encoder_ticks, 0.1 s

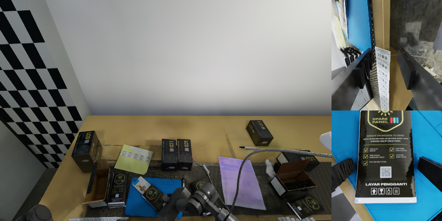R joints 105 -93 -118 -70 3 59 -8, 366 1 20, 32 40 -86, 78 -62 0, 96. L joints 65 80 33 -87 10 103 -43, 266 186 13, 71 0 -71, -71 0 -71, 34. Torso joints 204. Base. Camera 59 0 953, 75 -1 -66, 0 -100 1
3245,987,710,1256,2083,2721,1956,96,2790,2962,2420,1058,2164,3223,1556,34,204,0,0,2048

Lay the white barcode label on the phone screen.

3245,987,710,1256,2083,2721,1956,96,2788,2962,2420,1062,2162,3218,1555,33,204,0,0,2048
